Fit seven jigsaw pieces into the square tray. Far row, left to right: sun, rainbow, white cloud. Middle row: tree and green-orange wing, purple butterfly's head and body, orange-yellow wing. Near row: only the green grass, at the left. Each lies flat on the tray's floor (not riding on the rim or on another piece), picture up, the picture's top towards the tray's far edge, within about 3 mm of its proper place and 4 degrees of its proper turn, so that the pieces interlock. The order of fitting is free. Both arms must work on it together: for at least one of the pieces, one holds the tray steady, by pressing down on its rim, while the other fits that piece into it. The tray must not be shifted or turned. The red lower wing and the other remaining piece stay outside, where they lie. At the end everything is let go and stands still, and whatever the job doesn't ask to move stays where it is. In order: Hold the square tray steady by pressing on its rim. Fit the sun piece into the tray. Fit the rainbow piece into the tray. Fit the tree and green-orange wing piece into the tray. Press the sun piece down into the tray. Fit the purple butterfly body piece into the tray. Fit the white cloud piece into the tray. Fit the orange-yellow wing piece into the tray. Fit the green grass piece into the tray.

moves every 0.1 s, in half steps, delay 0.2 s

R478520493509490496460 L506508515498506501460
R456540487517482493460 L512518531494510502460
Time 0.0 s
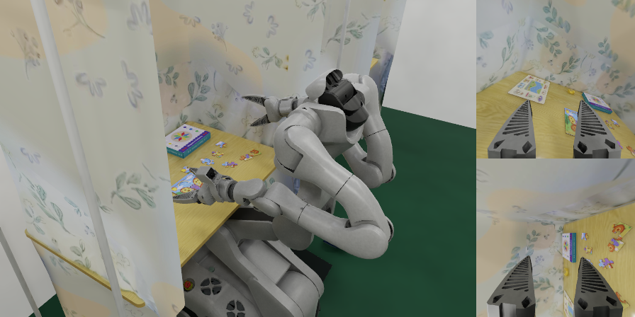C534 R512704635424535554529594479119e615707522 L453719524425533557547465581119e582680419

R459542487516482491465e555522554 L512518531494510502460
R459540487516482491489e556524565 L511520529494510502460
R450544484519478489495 L513524532492510503460
R458538486516482491500 L511520529495508503464
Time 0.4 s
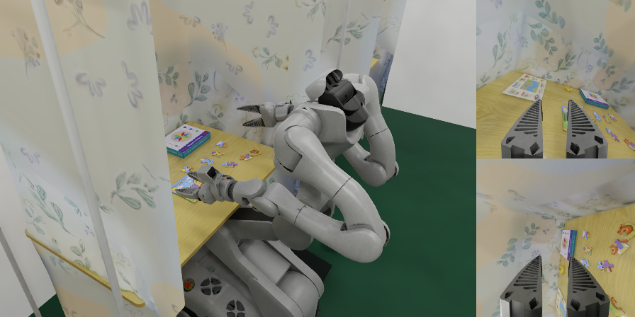C534 R505711634420534549534594491066e621709527 L455721529428534561552468579055e578682418

R455536485516480491500 L510520527495510503481e465512486
R448544483519478489500 L510520532494512502500e458516486
R457534489517482493500 L510516527494508502506
R455534485517480493500 L514518530496508501500
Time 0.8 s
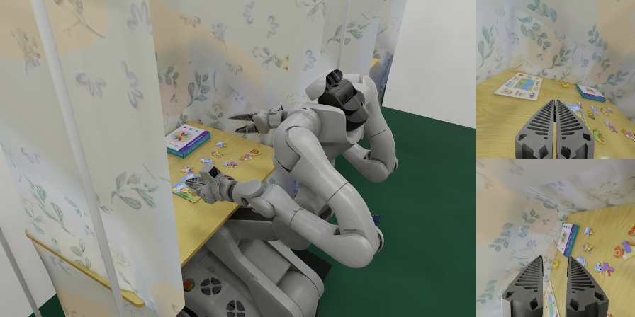C534 R496719631416534542541591507063e625713537 L457725535432535564558472577002e573685417

R450542484519478489500 L512524531495510503500
R458532486516482491500 L507520524495508503500
R458530486517482490500 L509516526495508503500
R448540483521478488500 L512522531494510502500
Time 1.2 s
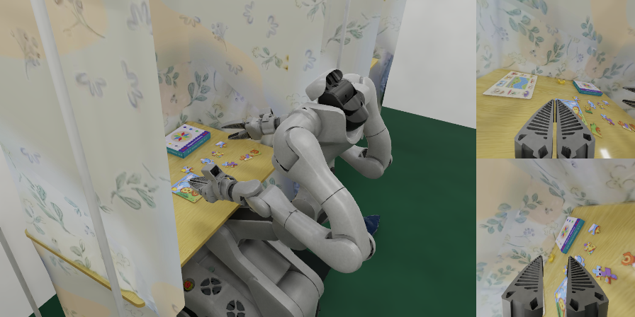C534 R487727628413535535544587523063e624717546 L460729541435536567562475574004e567688416

R459530487516482491500 L508520521494508502500
R459530487516482491500 L506518523495508503500e466512497
R450540482521478488500 L511524529494510502500
R463526489515484490500 L508516521494508502500
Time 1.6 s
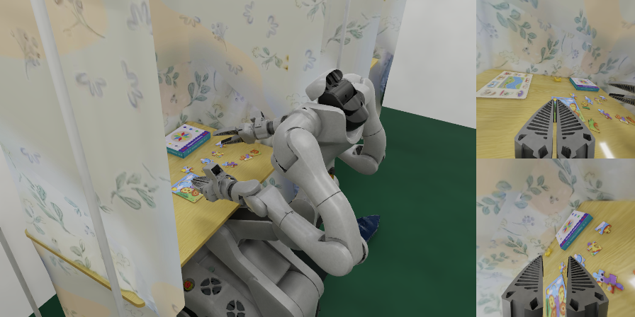C534 R479734626412538528546580539063e622719555 L462733546439537570567478571004e562691416

R461524491516484488500 L508516521495508503500
R450536484521478485500 L511522529495510503500
R445540485524474483500 L512526534494510502500
R446536487524474483500 L512526534492510503500
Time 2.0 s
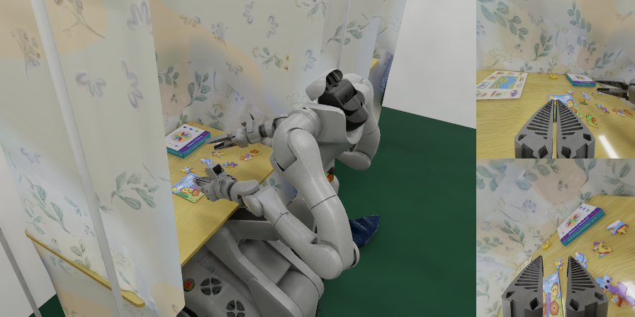C534 R471741622412542521547570554063e617721565 L464736551442539572572482567004e556694416

R447532488524474483500 L509524530493510505500
R449528490524474483500 L508524529493510505500
R453522492523474481500 L509524530495510503500
R457520494522474479500 L509524530494510502500
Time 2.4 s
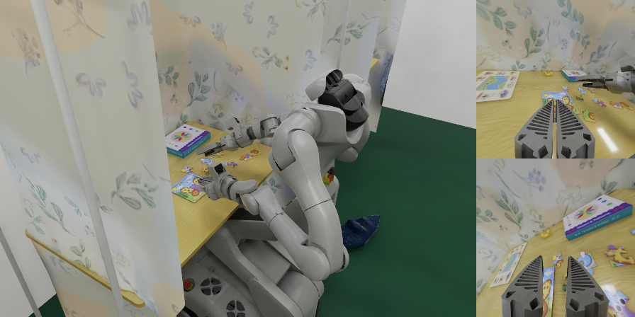C534 R460750618415551513543554572063e608721578 L466741558447541574576486563004e550698418

R460516496522474479500 L510524527494510502500
R463512497522474479500 L509522526495510503500
R467508499521474481500 L509522526495508503500
R468504500518472480500 L509522526495508503500
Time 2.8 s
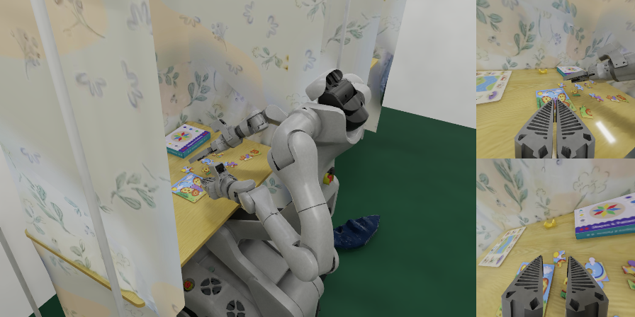C534 R453756614422562505534536587063e594719591 L469746563451543576581489558004e544701421

R474500501518470480500 L506520523495508503500
R477496502518472480500e434442576 L506520523494508502500
R482496506516472481500e439434580 L508520521494508502500
R483490524517472483500 L505520521495508503500
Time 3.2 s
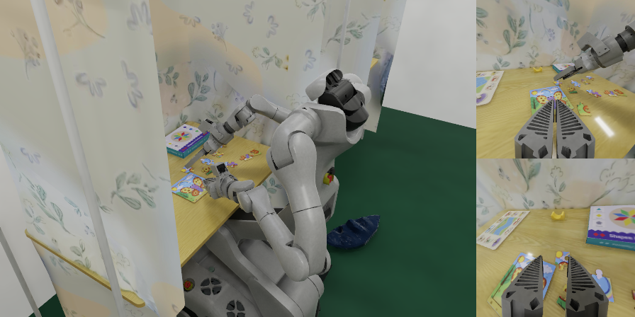C534 R448759610432573497519522596063e580712602 L471750568455544577584492554004e540704423

R486488518514470482500 L507520520497506502500
R488486514514470482500 L507518520497506502500
R487484516514470485500e450410560 L506516518497506502500
R489484515512468486500e454402560 L504516517497506502500
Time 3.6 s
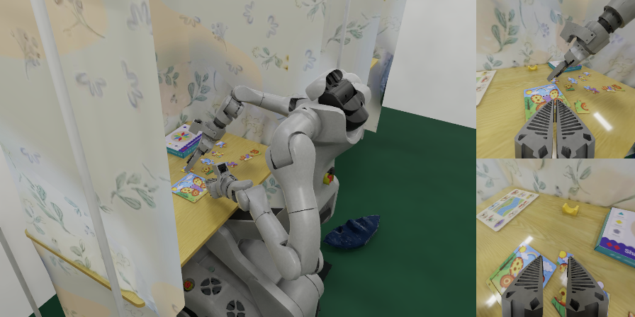C534 R446760609444582490499511599063e568699614 L472753573458546578586494550004e535706426

R482470533513470491500 L506516515497506502500
R480470527513470491500 L505516514496506501500
R483476514512468489500 L505516514496506501500
R483476507511466492500 L505514514497504502500
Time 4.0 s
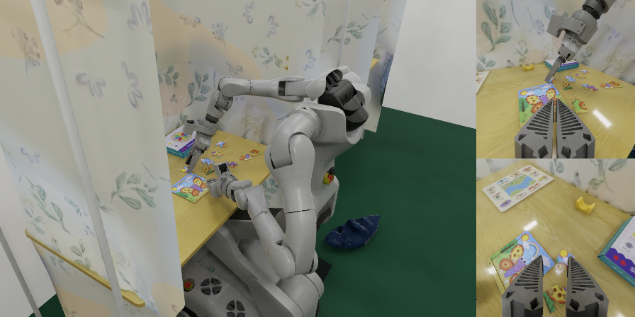C534 R447762610458590485476505597063e559683623 L473756576460547579588496547004e532708428

R483476507511466492500e456426504 L504512512497504502500
R485482506511466492500e458434496 L503512510
R480476509511466495500 L501512509498504501500
R485482503510464493500 L503510508
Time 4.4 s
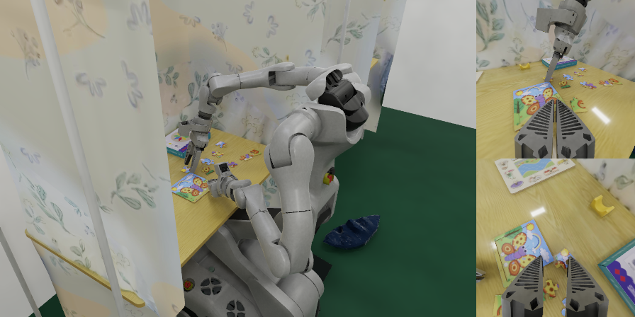C534 R447762610471594483453502588063e550670624 L474759579462548579590497544004e530709430

R490488503510464493500 L501506509498504501500
R490490500510464493500 L503508508
R493494500510464493500 L502508506
R494496499511462495500 L503508505498502501500
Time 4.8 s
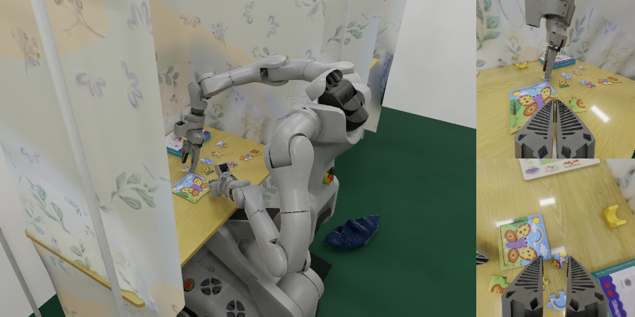C534 R447761611482597483433500574063e543663620 L475760580464548580591498542004e528710431

R496498501511462495500 L502504506
R497498500510462493500 L502504503
R497500500510462493500 L501504502
R497502500511462495500 L501504502498502501500
